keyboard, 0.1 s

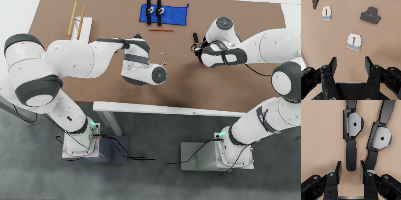R 306 1069 709, -3 98 19, 99 1 13, 38. L -58 1050 593, -29 81 51, 55 58 -61, 60. Camera 1114, 1 93 37, 100 -1 0

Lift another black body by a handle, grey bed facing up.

R> f3 w1
